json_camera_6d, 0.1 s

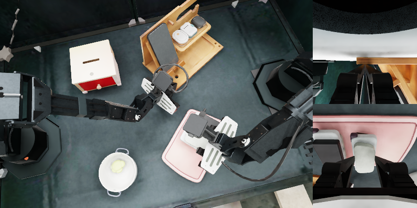R 141 119 584, -27 13 95, -52 82 -26, 38. L 67 -69 697, 66 -48 57, -70 -66 26, 0. Camera 665, -5 -32 -95
{"right": {"position": [0.141, 0.119, 0.584], "rotation": [0.811, 0.564, 0.153, -0.517, 0.815, -0.260], "gripper": 0.038}, "left": {"position": [0.067, -0.069, 0.697], "rotation": [-0.256, 0.573, 0.779, -0.702, -0.663, 0.258], "gripper": 0.000}}

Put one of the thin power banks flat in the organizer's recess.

{"right": {"position": [0.143, 0.100, 0.555], "rotation": [0.796, 0.584, 0.159, -0.531, 0.800, -0.280], "gripper": 0.028}, "left": {"position": [0.059, -0.061, 0.718], "rotation": [-0.294, 0.594, 0.749, -0.709, -0.661, 0.246], "gripper": 0.000}}
